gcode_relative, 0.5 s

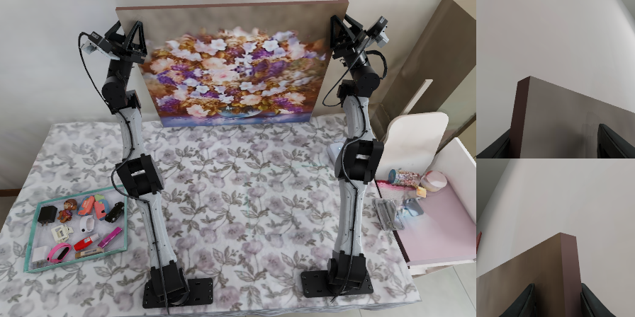R 583 -255 483, 38 53 76, 79 -61 4, 30. L 592 298 493, 45 -45 77, -70 -71 -1, 54. Camera -112 47 861, 56 -2 -83, -6 -100 -2

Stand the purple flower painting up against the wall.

T1 G91 G1 X-1.2 Y0.1 Z-0.2 A-0.1 B-0.4 C0.0 S25.5
T2 G91 G1 X0.4 Y1.1 Z-0.6 A-0.3 B0.0 C0.1 S50.4
